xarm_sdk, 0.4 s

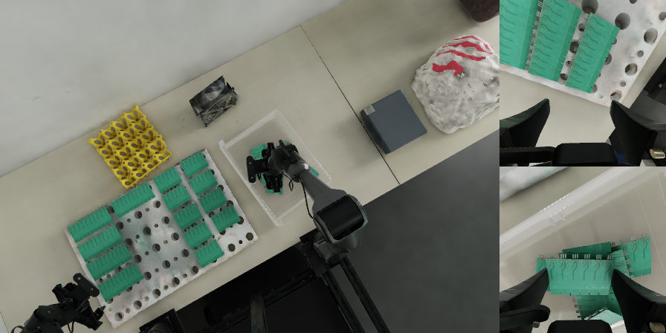R 291 -252 47, 1 15 -99, 92 -38 -5, 83. L 203 407 128, -1 -1 -100, -92 -38 1, 82. Camera 194 -121 1111, 13 -8 -99, -48 -88 0
right.set_servo_cartesian([290.6, -251.7, 47.3, -177.3, -8.2, 67.4])
right.set_gripper_position(711)
left.set_servo_cartesian([202.7, 406.8, 128.0, 179.2, -0.1, -67.5])
left.set_gripper_position(705)

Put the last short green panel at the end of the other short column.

right.set_servo_cartesian([288.9, -254.7, 87.8, -176.9, -8.3, 66.8])
right.set_gripper_position(361)
left.set_servo_cartesian([203.0, 406.6, 128.0, 179.2, -0.2, -67.5])
left.set_gripper_position(704)
